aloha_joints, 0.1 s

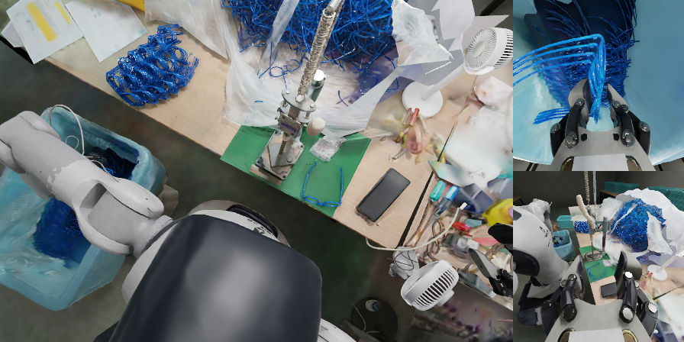R joints -101 -5 133 -93 60 -54 78, 338 -320 439, 26 96 -8, 97 -26 0, 59. L joints 87 -4 25 -79 -7 -10 25, -95 620 -180, 10 7 -99, 14 -99 -5, 25. Camera 134 13 921, 16 11 -98, 57 -82 0
[1.520, -0.062, 0.432, -1.384, -0.115, -0.174, 0.438, 0.20, -1.759, -0.081, 2.326, -1.625, 1.055, -0.935, 1.360, 0.47]

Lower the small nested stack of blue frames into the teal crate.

[1.564, -0.281, 0.426, -1.156, -0.199, -0.195, 0.443, 0.00, -1.759, -0.081, 2.326, -1.625, 1.055, -0.935, 1.360, 0.47]
